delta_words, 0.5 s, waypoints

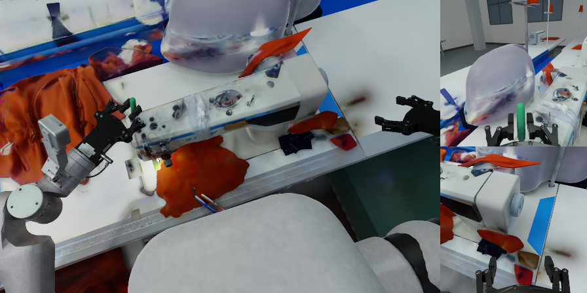R 375 597 305, -53 60 60, 76 3 65, 70. L -196 562 297, 58 5 81, 81 4 -59, 19. Camera 857, -1 94 35, 100 1 0

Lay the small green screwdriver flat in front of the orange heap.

L right 2 up 21 away 4 tipaway 0 close 19
